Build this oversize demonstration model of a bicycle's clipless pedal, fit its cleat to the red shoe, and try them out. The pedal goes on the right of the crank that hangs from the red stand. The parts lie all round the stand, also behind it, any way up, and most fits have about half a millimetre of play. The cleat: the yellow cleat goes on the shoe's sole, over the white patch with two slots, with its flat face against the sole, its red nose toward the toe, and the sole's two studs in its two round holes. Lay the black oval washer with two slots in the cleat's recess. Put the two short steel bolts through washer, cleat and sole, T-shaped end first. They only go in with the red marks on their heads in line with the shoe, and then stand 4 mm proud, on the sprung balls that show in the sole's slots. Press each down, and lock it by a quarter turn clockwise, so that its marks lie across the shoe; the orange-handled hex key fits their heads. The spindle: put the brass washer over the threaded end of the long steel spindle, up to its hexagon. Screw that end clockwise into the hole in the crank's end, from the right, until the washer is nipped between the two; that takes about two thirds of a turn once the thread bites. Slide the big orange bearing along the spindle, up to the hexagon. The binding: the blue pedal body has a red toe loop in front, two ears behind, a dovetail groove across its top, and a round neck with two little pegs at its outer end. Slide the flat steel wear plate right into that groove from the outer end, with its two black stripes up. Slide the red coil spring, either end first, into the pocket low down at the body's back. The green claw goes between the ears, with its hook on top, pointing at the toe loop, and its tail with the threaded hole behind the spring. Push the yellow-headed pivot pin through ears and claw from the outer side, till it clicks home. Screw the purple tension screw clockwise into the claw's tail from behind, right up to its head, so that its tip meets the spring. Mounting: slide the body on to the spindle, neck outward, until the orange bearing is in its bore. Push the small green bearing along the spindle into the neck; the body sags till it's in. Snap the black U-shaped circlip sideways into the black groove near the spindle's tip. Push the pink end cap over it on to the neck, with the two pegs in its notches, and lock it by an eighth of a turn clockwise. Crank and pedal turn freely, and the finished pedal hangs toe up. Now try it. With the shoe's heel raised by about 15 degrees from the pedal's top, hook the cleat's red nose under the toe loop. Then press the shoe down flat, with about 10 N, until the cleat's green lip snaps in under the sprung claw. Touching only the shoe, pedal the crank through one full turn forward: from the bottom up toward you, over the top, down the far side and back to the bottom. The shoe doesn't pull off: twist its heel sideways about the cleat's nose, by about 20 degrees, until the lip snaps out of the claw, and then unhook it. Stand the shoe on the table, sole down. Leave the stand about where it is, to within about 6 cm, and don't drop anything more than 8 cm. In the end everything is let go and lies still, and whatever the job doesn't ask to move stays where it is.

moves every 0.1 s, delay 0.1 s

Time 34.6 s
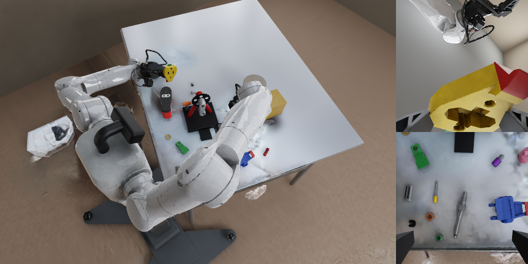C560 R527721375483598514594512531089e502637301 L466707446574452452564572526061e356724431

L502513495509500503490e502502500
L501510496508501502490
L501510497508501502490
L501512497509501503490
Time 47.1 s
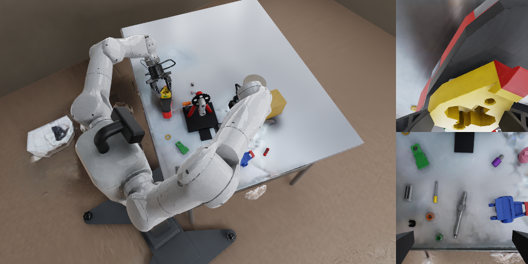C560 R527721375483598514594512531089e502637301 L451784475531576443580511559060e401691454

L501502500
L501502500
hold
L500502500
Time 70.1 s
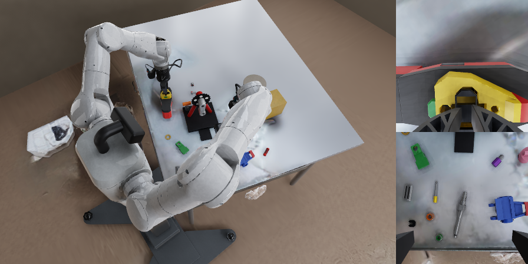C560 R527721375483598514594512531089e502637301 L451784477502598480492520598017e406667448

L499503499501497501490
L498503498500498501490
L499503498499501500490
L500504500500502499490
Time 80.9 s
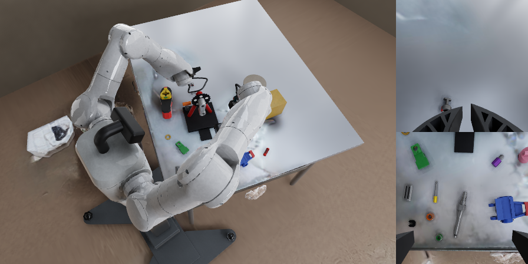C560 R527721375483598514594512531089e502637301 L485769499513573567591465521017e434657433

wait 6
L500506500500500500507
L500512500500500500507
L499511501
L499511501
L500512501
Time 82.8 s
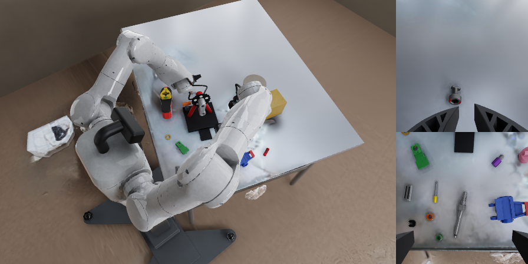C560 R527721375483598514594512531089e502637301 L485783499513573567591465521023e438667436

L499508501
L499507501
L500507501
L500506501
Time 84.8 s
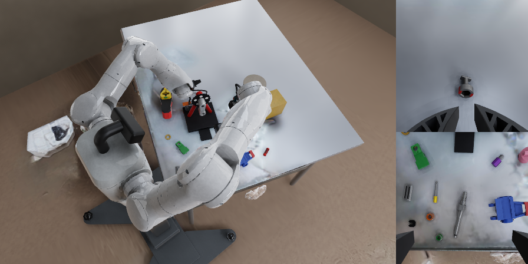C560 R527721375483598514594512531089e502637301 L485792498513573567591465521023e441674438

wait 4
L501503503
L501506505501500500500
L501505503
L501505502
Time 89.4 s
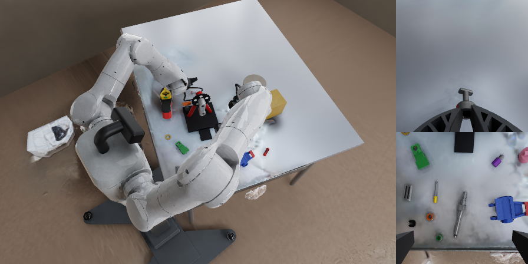C560 R527721375483598514594512531089e502637301 L482793501519577561591464518017e435672441

L491491494495503498490
L493492497496502498490
L493493496496502498490
L492493494496503498490
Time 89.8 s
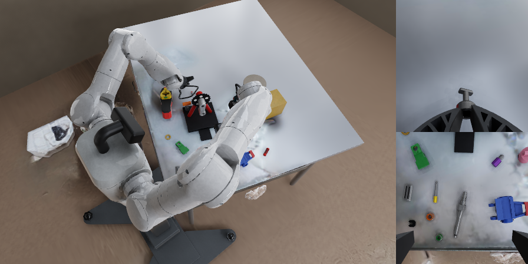C560 R527721375483598514594512531089e502637301 L478790498523581554591463517017e429667442

L490492494495502498490
L490492494495502497490
L491491494495503497490
L491493494495502498490
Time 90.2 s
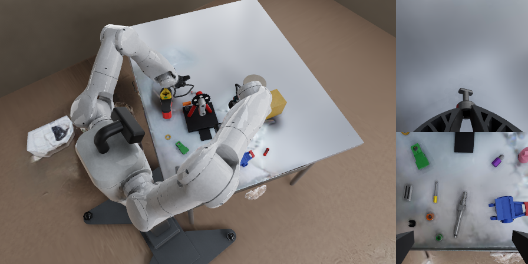C560 R527721375483598514594512531089e502637301 L474788495527584547591461516017e423663442

L492492495496502498490
L491493494495503498490
L490492494495503498490
L490491495495502498490
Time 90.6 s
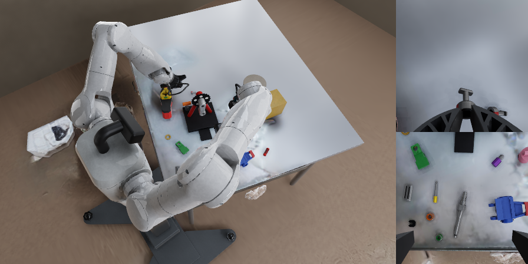C560 R527721375483598514594512531089e502637301 L470786492531587539591461516017e417660442

L491492494495502497490
L492493495496502498490
L491493494496502498490
L491492494495503498490
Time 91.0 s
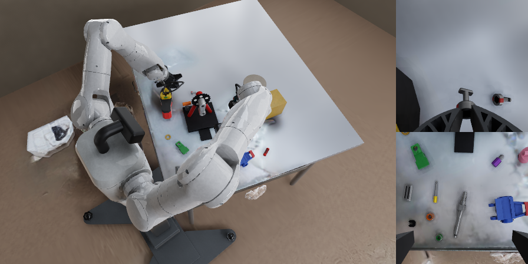C560 R527721375483598514594512531089e502637301 L466784488535588531590459515017e411657442

L490493494495503498490
L491493496496502498490
L492493495496502498490
L494493496496502498490
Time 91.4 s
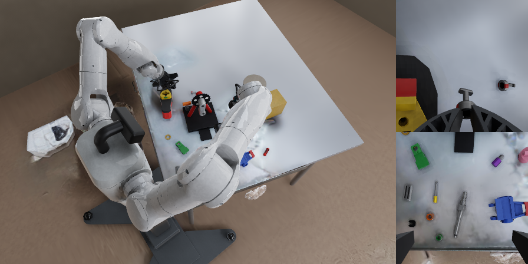C560 R527721375483598514594512531089e502637301 L461782485538590523590458515017e406655441

L495495497497502498490
L495495498497500498490
L495495497497499498490
L495496497497499499490
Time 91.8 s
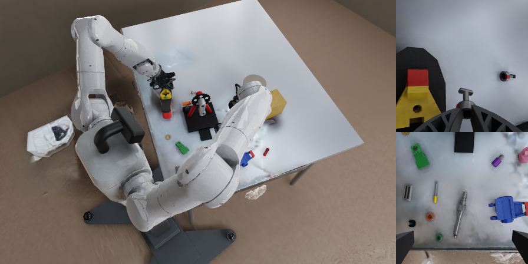C560 R527721375483598514594512531089e502637301 L459780483540590518589457516017e402654441

L496496497497499499490
L496496498497499499490
L497497498497499499490
L497497499498499499490
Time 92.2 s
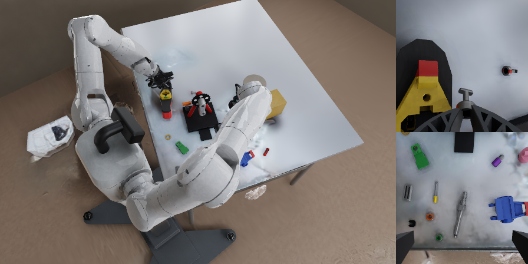C560 R527721375483598514594512531089e502637301 L457779481541590514588457519017e400653440

L497497500498500499490
L498497499
L498497500499499499490
L498498499498499499490
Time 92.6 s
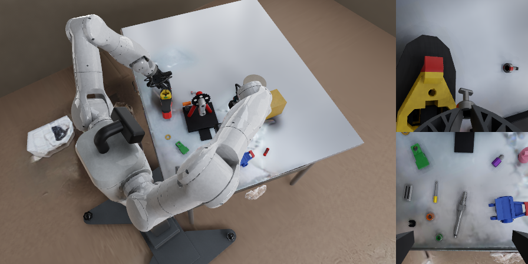C560 R527721375483598514594512531089e502637301 L456778481542590512587456521017e398653440

L497498499
L498497500498500499490
L498497499495494498490
L497498500493488498490
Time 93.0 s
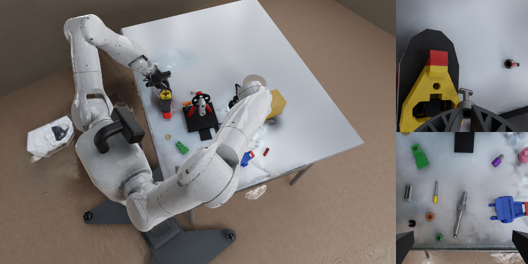C560 R527721375483598514594512531089e502637301 L455778480543590509586456525017e397652440

L498498500494490499490
L499498499494490499490
L499497500493488498490
L499497500494490498490
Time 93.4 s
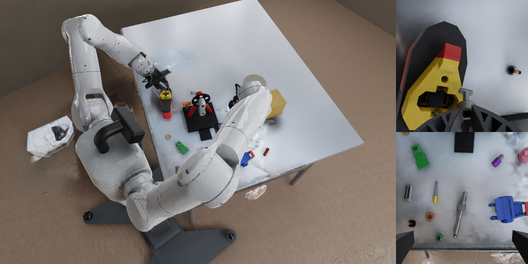C560 R527721375483598514594512531089e502637301 L454777479544590507580458543017e395653440

L499498501488476498490
L500499502481461497490
L502498501479457496490
L503498501479457496490
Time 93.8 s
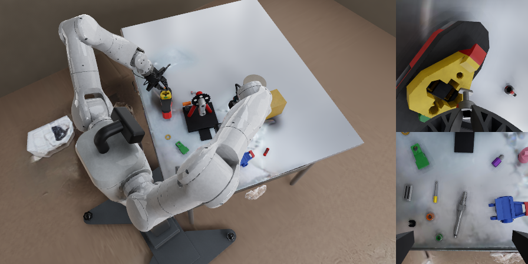C560 R527721375483598514594512531089e502637301 L452778479543590506551470580017e391654440

L504497500479457496490
L504497500479457495490
L504497499480459495490
L504498500481461496490
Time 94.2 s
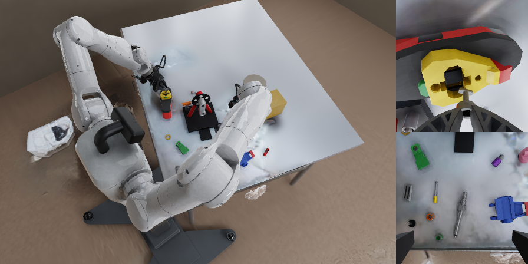C560 R527721375483598514594512531089e502637301 L452778479544590507488499599017e384657441

L504497500486472497490
L504497501491482497490
L503498502496492498490
L502498502
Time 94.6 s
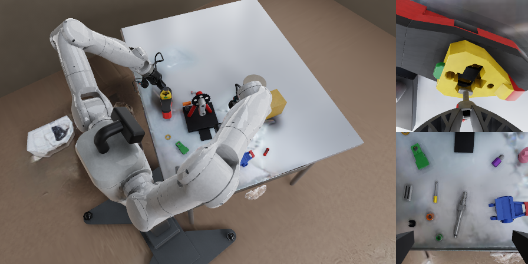C560 R527721375483598514594512531089e502637301 L453777479544589506453518587017e380660441

L501498502
L501498502
L501499502
L501499501
Le504497499
hold
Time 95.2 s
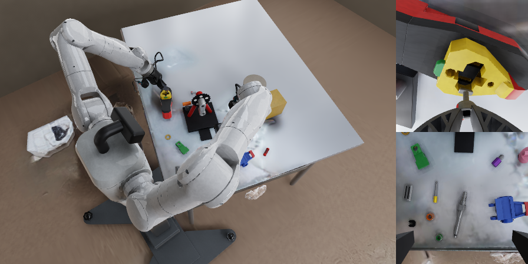C560 R527721375483598514594512531089e502637301 L453777479545589506453518586017e379660441

hold
hold
hold
L500501500
L500502500
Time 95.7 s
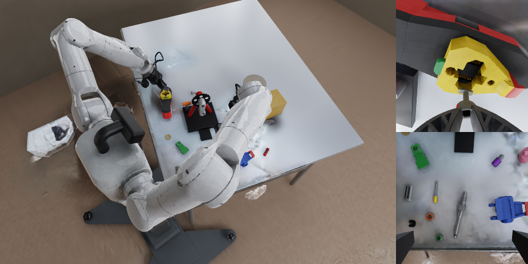C560 R527721375483598514594512531089e502637301 L453777479545589506453518586017e380660441

L500503499
L500503499
L501503499500499499490
L501503499
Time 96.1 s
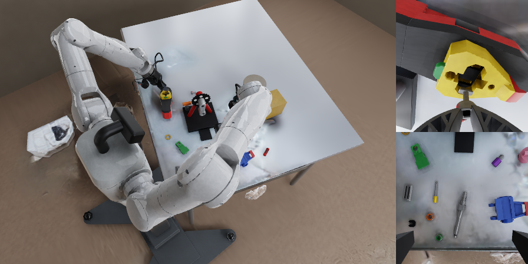C560 R527721375483598514594512531089e502637301 L453778479545589506453518586017e380660442

L500504499
L500504499
L501504500
L501503500
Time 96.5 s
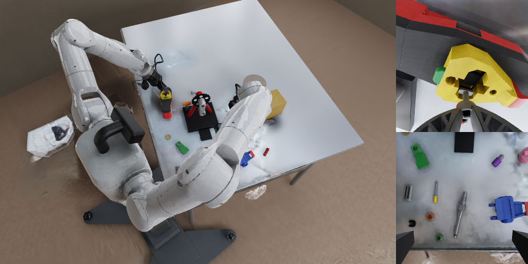C560 R527721375483598514594512531089e502637301 L453780478546589506452519586017e380661442

L500502500
L501502500
L501503500
L501503500
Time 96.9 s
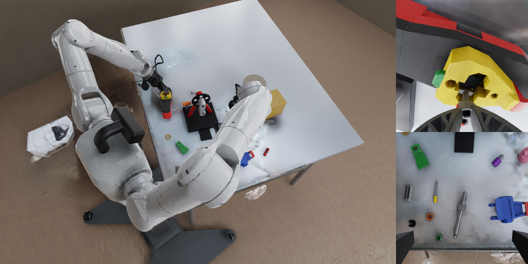C560 R527721375483598514594512531089e502637301 L453781478546589506452518586017e380662443

L500502500
L500502500
L500503500
L501503500
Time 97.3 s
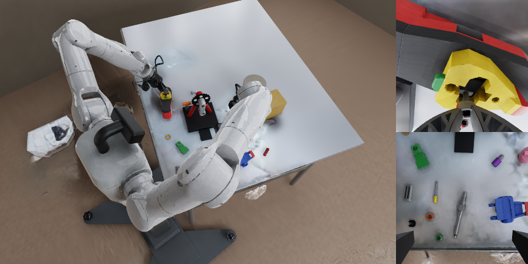C560 R527721375483598514594512531089e502637301 L453782478546589506452518586017e380663443

L501503500
L500503500
L500503500
hold
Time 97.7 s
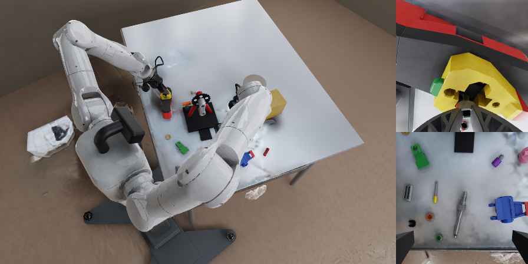C560 R527721375483598514594512531089e502637301 L453783477546589506452519586017e380664443

L501501500
hold
hold
hold
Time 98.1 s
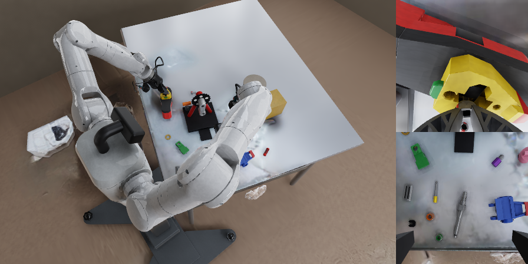C560 R527721375483598514594512531089e502637301 L453783477546589506452518586017e380664444

hold
L500500500501500500514
L500500500500500500505
hold
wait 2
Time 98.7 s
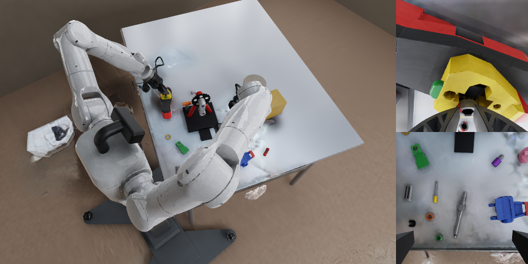C560 R527721375483598514594512531089e502637301 L454783477546589507452518586022e380664444

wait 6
L498496500
L496492500
L497488501501501501500
L499486502501503502500
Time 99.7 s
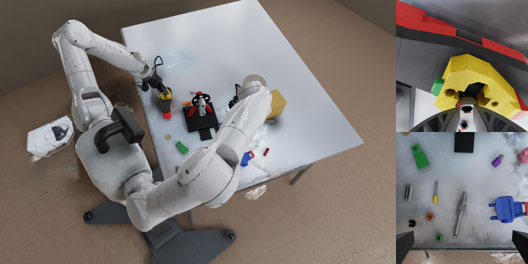C560 R527721375483598514594512531089e502637301 L453782477545589506452518586022e380663443

L506491504501504503500
L510498507502504503500
L513502506502505504500
L511504506501505505500
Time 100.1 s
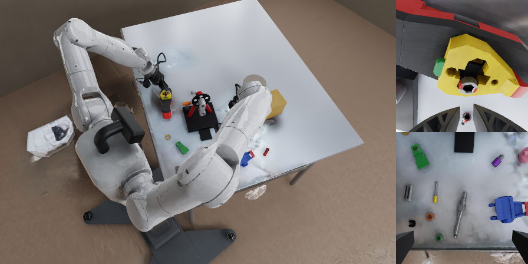C560 R527721375483598514594512531089e502637301 L456779479542590505456515589022e383661443

L508503504501504503500
L507505503501503502500
L510506504501504503500
L512506505501505504500
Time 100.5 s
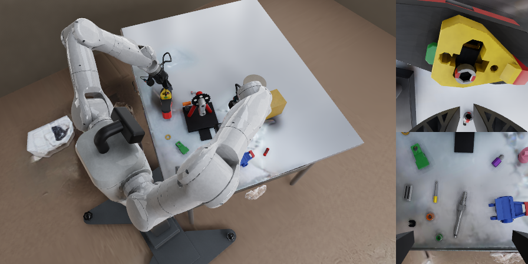C560 R527721375483598514594512531089e502637301 L460780481539592504461512591022e389662445

L511507504501504504500
L511507504501504504500
L512507504501505504500
L508505503501504503500
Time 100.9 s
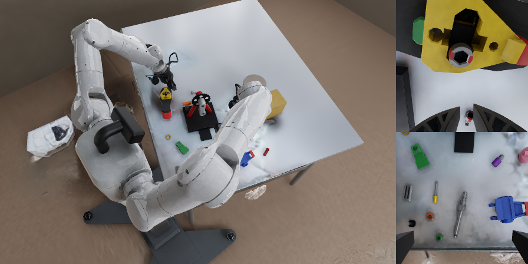C560 R527721375483598514594512531089e502637301 L465782483535594503466509594022e397663446

L508506503501503503500
L510506504501504503500
L512506504501505504500
L511507505501504504500
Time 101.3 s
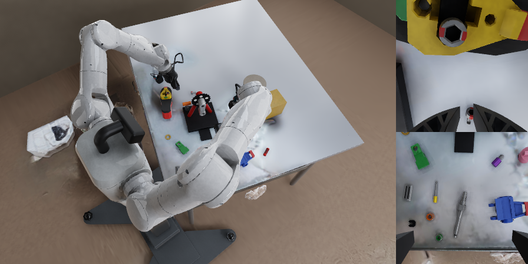C560 R527721375483598514594512531089e502637301 L469783485531595503471507595022e404665447

L513506505501504504500
L511507504501504504500
L509505503501504503500
L507505503501503503517
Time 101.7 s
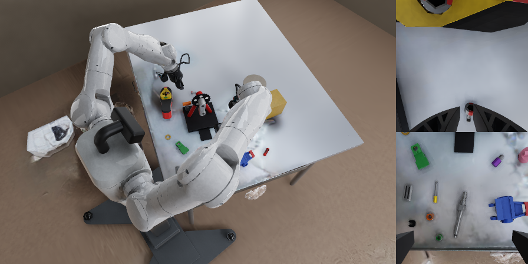C560 R527721375483598514594512531089e502637301 L474785487526596502476504597022e412667447

L508505503501503502517
L508505502501503502509
L507504503501503502500
L507503502500503502500
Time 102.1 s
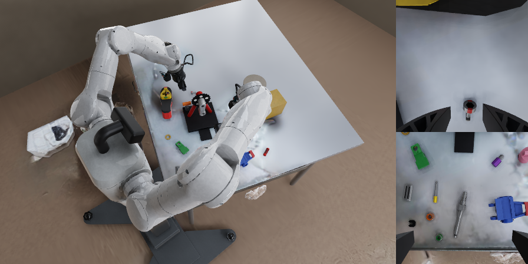C560 R527721375483598514594512531089e502637301 L477787488524597502480503598037e417669447

L506503502500502502500
L505504502501502502500
L505503502501502502500
L504503501
